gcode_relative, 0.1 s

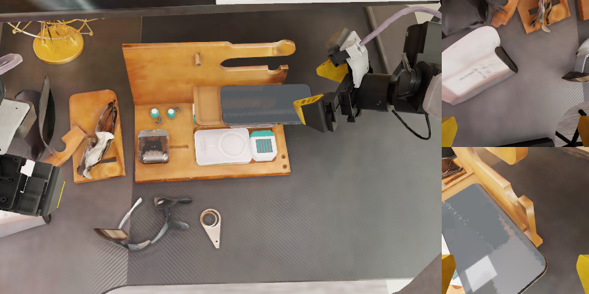R 407 -218 112, 40 76 -51, 82 -55 -17, 93. L 208 224 182, 20 -4 -98, -21 -98 0, 94. Camera -2 -6 738, 43 -8 -90, -3 -100 7

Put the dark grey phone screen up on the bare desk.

T1 G91 G1 X2.0 Y8.4 Z-4.7 A0.6 B0.7 C-1.2 S93.9
T2 G91 G1 X0.0 Y0.0 Z0.0 A0.0 B0.0 C0.0 S94.0
